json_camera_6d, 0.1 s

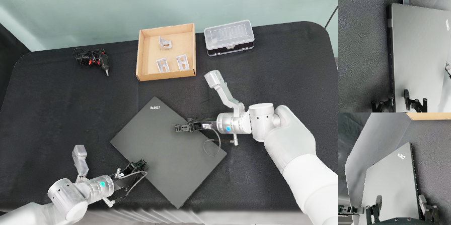R 44 36 920, -75 4 66, 64 -21 74, 70. L -82 176 905, 59 -11 80, 39 -83 -41, 22. Camera 873, -21 -43 -88
{"right": {"position": [0.044, 0.036, 0.920], "rotation": [-0.168, -0.977, -0.132, 0.641, -0.210, 0.739], "gripper": 0.070}, "left": {"position": [-0.082, 0.176, 0.905], "rotation": [-0.703, -0.553, 0.447, 0.391, -0.826, -0.407], "gripper": 0.022}}

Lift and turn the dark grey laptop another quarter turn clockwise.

{"right": {"position": [0.038, 0.037, 0.916], "rotation": [-0.169, -0.978, -0.120, 0.631, -0.201, 0.749], "gripper": 0.070}, "left": {"position": [-0.080, 0.167, 0.901], "rotation": [-0.702, -0.556, 0.445, 0.382, -0.822, -0.423], "gripper": 0.010}}
